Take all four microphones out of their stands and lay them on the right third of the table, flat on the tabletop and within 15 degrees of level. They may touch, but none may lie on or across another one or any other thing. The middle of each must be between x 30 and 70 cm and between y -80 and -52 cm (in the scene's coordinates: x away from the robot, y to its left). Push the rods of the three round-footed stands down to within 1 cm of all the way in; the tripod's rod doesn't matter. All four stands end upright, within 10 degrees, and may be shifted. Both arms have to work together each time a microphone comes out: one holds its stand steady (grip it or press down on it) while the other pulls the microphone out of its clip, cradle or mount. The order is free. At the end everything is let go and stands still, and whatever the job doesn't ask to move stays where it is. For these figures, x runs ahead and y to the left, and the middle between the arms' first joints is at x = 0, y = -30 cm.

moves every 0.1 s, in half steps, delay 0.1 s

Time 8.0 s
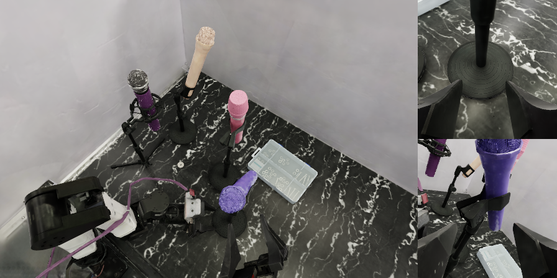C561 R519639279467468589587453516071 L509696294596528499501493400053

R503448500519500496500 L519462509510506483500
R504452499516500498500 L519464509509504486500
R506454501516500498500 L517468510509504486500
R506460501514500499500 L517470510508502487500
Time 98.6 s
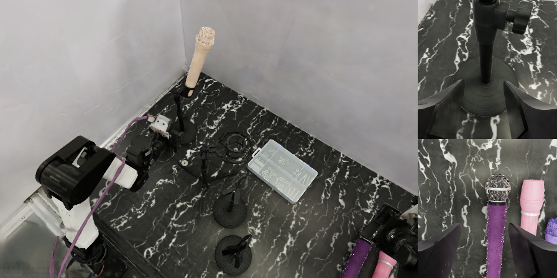C561 R611679275537580547579500439059 L472692376549520585587498450048

R430440519525492497500 L525508534
R433420526533492494500 L520510525
R432422529535492497500 L517512520
R425438522532492499500 L517510520
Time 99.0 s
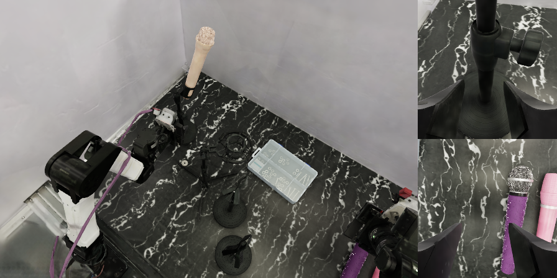C561 R599676277535577553583502444059 L476692382549519585587498450048

R418440523533490501500 L515508517
R411438527533490501500 L511508512
R414436528533490501500 L509508506
R417432528536490501500 L508506504498500501460
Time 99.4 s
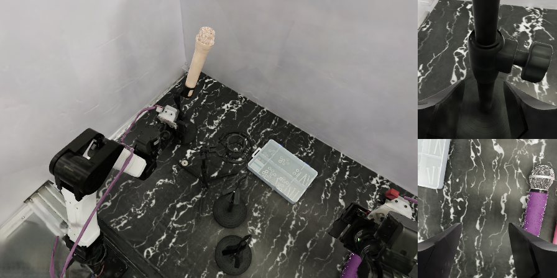C561 R588671279532572562585507448059 L477693384549520585587498450048

R416434527536490501500 L507504503498500501460
R420438523534490503500 L506504501498500501464
R416438524534490503500 L504502502498500501488
R414436525534490503500 L504502502498500501488
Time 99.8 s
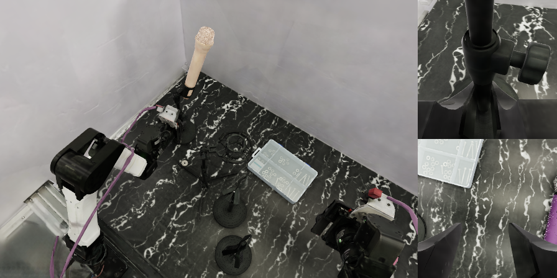C561 R576666282528566569588512453059 L478693384549520585587498450013

R419440521531492502500 L504502502498500501488
R418438523533492501500 L503502500
R419436521533494501500
R427440518533496501500
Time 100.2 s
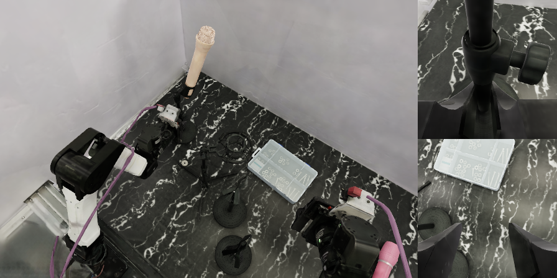C561 R561660286521558579591518462059 L478693385549520585587498450013

R427438518533496501500 L500490497
R427436518534496503500 L498476497500502500490
R431438518531496502500 L495468494
R427438518534496503506 L480460482500512500490
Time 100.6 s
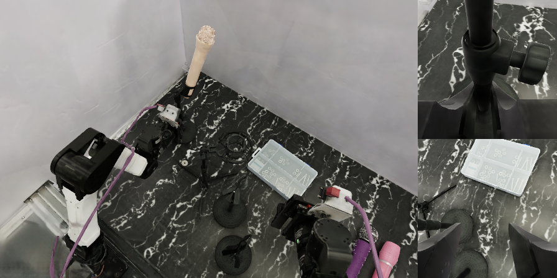C561 R548655289517550585593521469059 L478693385549521585587498450013

R426438517534496503506 L466452473500520500490
R429440514532496504500 L459448463503526498490
R427436516532496504500 L448448456506532495490
R427432518534496503500 L448448449511536495490
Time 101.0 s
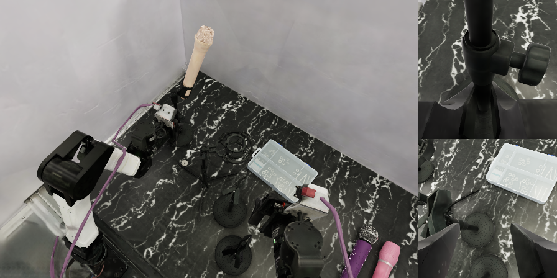C561 R535650292511542590594524477064 L474693381554527580583496445013

R433434516534496503500 L456450446515538494490
R429434517535496504500 L461450439515542494490
R430436519534496505500 L466450433517546493490
R432442519532496507500 L471448432517546493490
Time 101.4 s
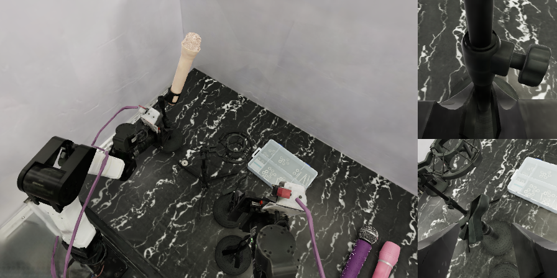C561 R522644295506531595595526485064 L466693375564528571576494435013

R428446520531496505505 L473448426519548492490
R427448526531496505505 L477448420520548493490
R430454529529496506500 L481448420521548492490
R427450533531494505500 L486448416521548492490
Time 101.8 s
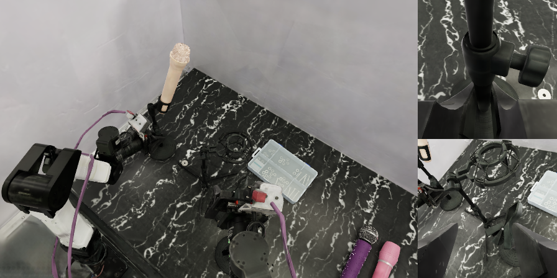C561 R510640297501522598596528493069 L461693367575528560564491424013

R427440536535494507500 L489448414521550492490
R430430533535494507500 L491448415523550494490
R425424537537492507500 L493448419523546494490
R425426540539492506500 L496450424525544494490
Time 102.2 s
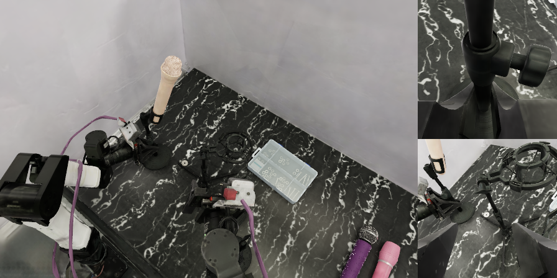C561 R497639301496514599596529500069 L458692357584527547551488415013

R429430542539492506500 L497454428525540494490
R429442549538492505500 L501470440523534494490
R433448554538490505500 L502482452520528493490
R438446555538490505500 L503488463518524494490
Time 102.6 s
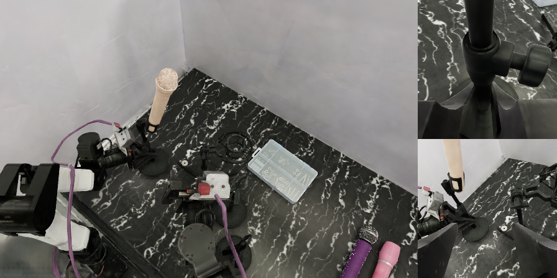C561 R485636308490503599595530509069 L458690350589525538541490409013

R449452552536490506500 L503494470518520494490
R456454544534490505500 L501496477518516494490
R463452537532490507500 L502496479515514494490
R465452530529490506500 L502488482520514493490
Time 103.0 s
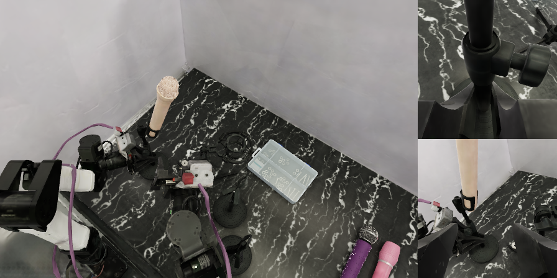C561 R478637317488494599594530513069 L458693348591525535538491408013

R470454519525490504500 L500488483515512494490
R472454516524490502500 L499492481513512493490
R477458512522490504500 L498494480511510495490
R477460512521490502500 L498496480511510495490
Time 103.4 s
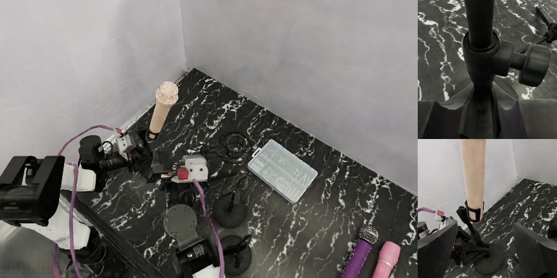C561 R475637321486488598594530517069 L458693348591523534536494407013

R478466511518490502500 L499498478508510494490
R481468511518490502500 L499502478506508495490
R481466511518490502500 L498502477504508495490
R485466506517492503500 L498502477502508496490
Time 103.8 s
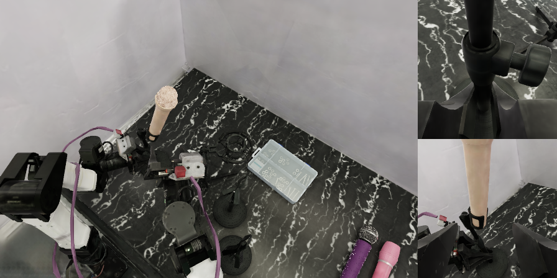C561 R473637323484485598593530520069 L459693348592522533535497406013

R488464501514494502500 L498502477502506496490
R492464499514494502500 L497502475499506496490
R493462497513494501500 L497502475499506496490
R493462497513494501500 L497502475499506496490
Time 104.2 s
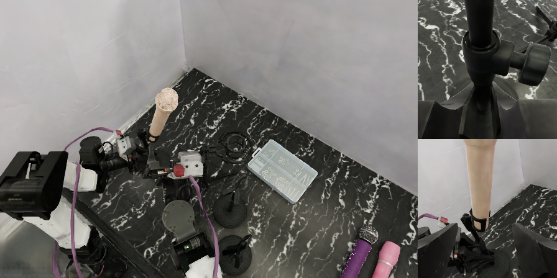C561 R472637324483483597593530521069 L459693348592521533535498406013

R493464497513494501500 L496502478498506497490
R495468496511496502500 L499502481498506497490
R496478498508498501500 L501502487
R499490498 L503502490
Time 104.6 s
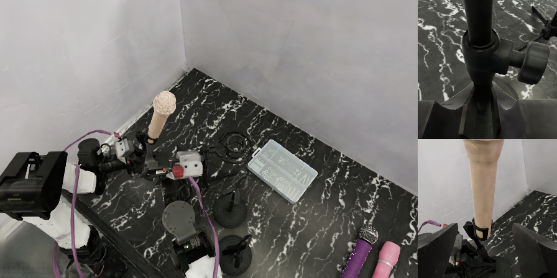C561 R471634324481479596592529524069 L458693347593519532533499406013

R500496500 L503502493
L502502496
hold
hold
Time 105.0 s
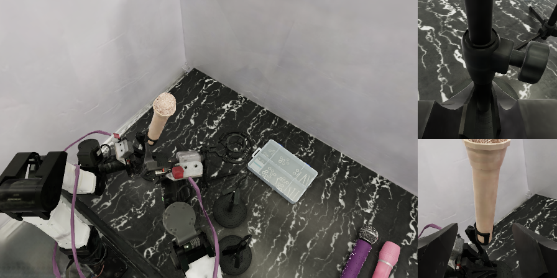C561 R471632324481477595592529525069 L458693346593519531532498405013

R501504502
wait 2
R500504500
R500504500
R501504502
R500496520
R494488539497500500500 L500500500500500500490
R487484561
R484492571492498499500
R487510571489498498500
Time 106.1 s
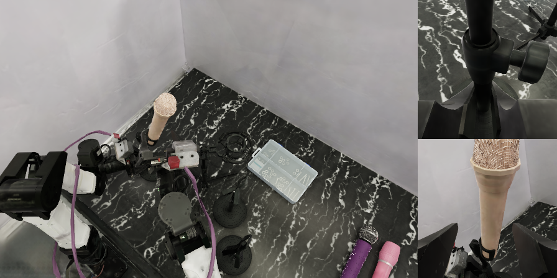C561 R468626330481473595592530526069 L458693346593519531532498405013

R493526565488498497500
R499536550486500495500
R500538537488500497500
R502532520489498498460
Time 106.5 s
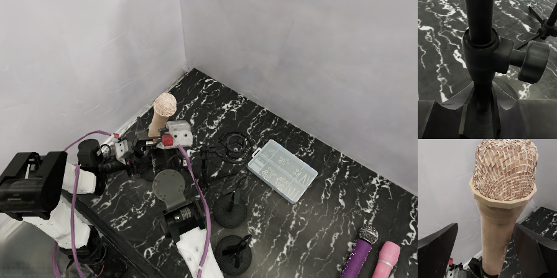C561 R466626339481474595592529526069 L458693346593519531532498405013

R505520511492498499460
R506514505493498500460
R498510501496496501467
R496508501496496501467
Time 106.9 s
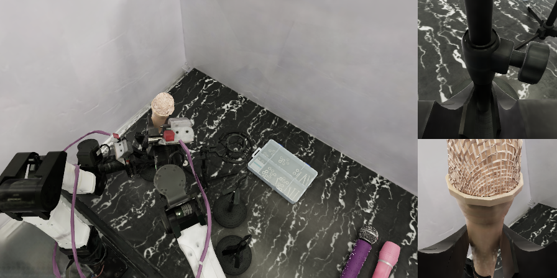C561 R467628340482477596592529525034 L458693346593519531532498405013

R496508501496496501467
R496510501
R496510501
R497508500
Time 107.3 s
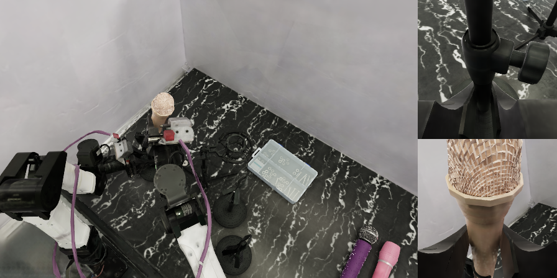C561 R467628341482477596592529525034 L458693346593519531532498405013

R497508500
R502488496498498501490 L500504503
R509468491501498502490 L498506501498498501490
R516444488503500500490 L498506501
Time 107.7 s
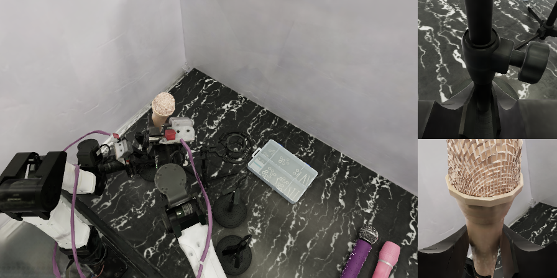C561 R467628341481477596592530525034 L458693346593519531532498405013

R525420484506500501490 L498508501496498501490
R533398484 L498506501
R539380482508502501490 L500506500
R540376481511504502490 L500506500
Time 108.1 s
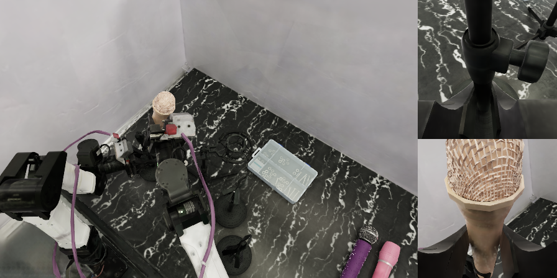C561 R467628341479483596592530526034 L458693346593519531532497405013

R545362480515506504490 L500506500498498501490
R543360481522508506490 L498506501
R543360481529510509490 L498506501
R542362482533510511490 L497504502
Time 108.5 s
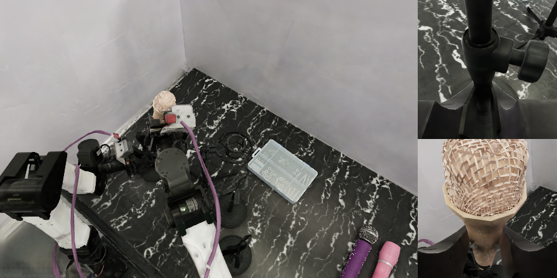C561 R468628340476493597592529525034 L458693345593519530531497405013

R543364484531510509490 L497504502
R543364484529510509490 L497504502
R544360486529510509490 L498504501
R539376486526510508490
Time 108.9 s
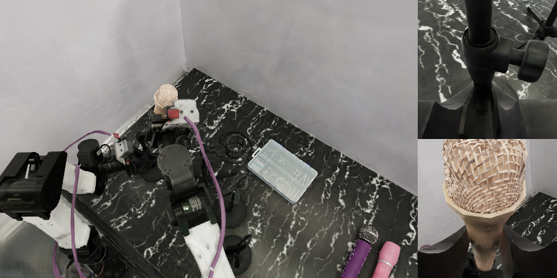C561 R469623340476490597592529526034 L458693345593519530531497405013

R532400487522508506490 L500502503500498500490
R526428488515508504490
R526444491512508503490 L498500501
R528442494512510503490 L498498501502500499490
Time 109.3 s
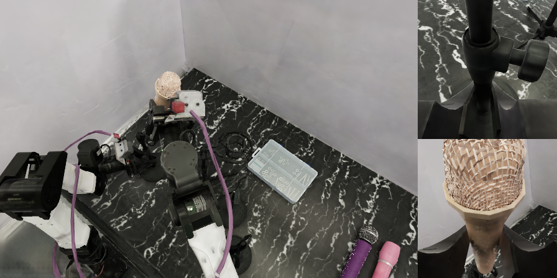C561 R472611339477483596591530528034 L458693345593519530531498405013

R530440493512510503490
R529442496512510503490
R526458498512510503490
R524474502510510503490
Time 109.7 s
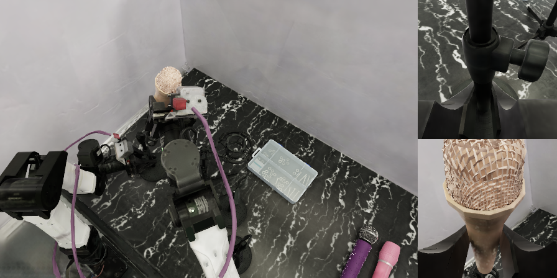C561 R473606338477481595591530528034 L458693346593519530531498405013

R522482504508508501490
R521482505508508501490 L500498500500500500536
R521482505508508501490 L501498502500500500536
R520482503508508501490 L501498502500500500532
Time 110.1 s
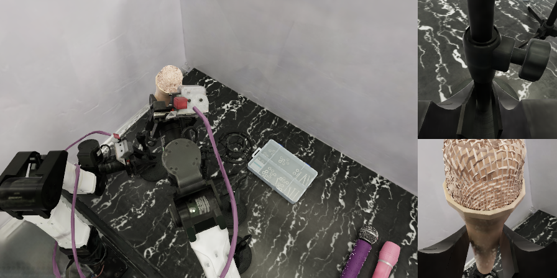C561 R473606338477481595591530528034 L458694345593519531532496405030

R516482501508508501490 L502488503507502500500
R510484500507506503490 L502486503510504500500
R507490500506506501490 L502486503510504500500
R504496499 L502486503510504500500
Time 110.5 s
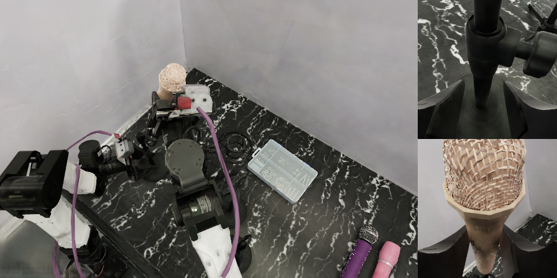C561 R475604339479478595591530527034 L458695345593520531533494406048

L502486503510502500500
L502486503510502500500
R498494494 L501486504510502500500
R498492494 L501488504509502499500
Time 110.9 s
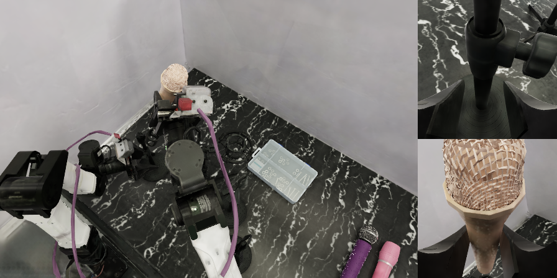C561 R476604340481478596592530525034 L458695345593520531533494406048

R496492495 L500492503507502500500
R497488492 L501496502
R498488494
R498488494
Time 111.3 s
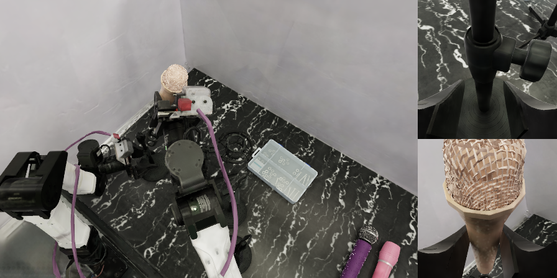C561 R476605340481478596592530525034 L458693346593519531532498405048

R498488494
R498488494
R498488494
R498488494
R499490496
R513488481494500502490 L491496494
R529488464485502503490 L482488488498496501500
